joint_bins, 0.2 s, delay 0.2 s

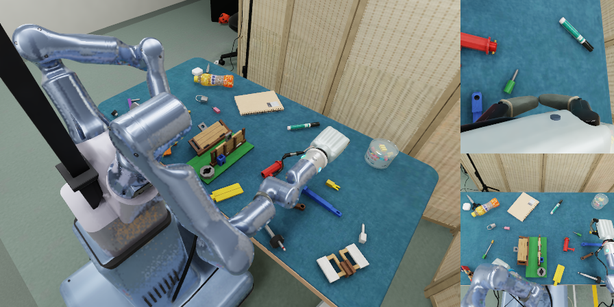R joints 4 -116 89 -79 -161 6 27, 507 -319 164, 41 40 -82, 90 -6 42, 0, tips -6 84 129, -3 111 135, -12 86 85, -30 85 81, -49 91 78. L joints -105 -114 -12 -81 -77 102 16, 277 184 62, 0 -1 -100, 52 85 -1, 39, tips -8 65 135, -6 126 143, 5 86 86, 23 87 81, 41 93 79. Camera -130 -521 780, 49 47 -73, 68 -73 0

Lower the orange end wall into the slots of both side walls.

128 128 128 128 128 128 128 0 128 128 128 128 128 128 128 128 128 128 128 128 128 128 128 130 122 131 137 131 125 130 110 128 128 128 128 128 128 128 128 128 128 128 128 128 128 128
